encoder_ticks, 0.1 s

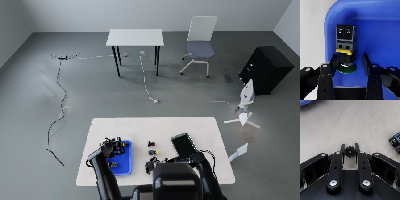R joints 68 5 -18 76 95 -18 23, 303 100 21, 26 49 -83, 89 -46 1, 21. L joints -80 22 50 -59 -65 3 11, 452 325 27, 38 -4 -92, -92 -14 -37, 49. Camera -44 71 1294, 62 1 -78, 2 -100 0
2823,2106,1840,2917,3126,1847,2313,21,1136,2300,2613,1372,1314,2082,2175,49

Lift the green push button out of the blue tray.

2823,2106,1840,2917,3126,1847,2313,0,1136,2298,2610,1373,1312,2082,2175,49
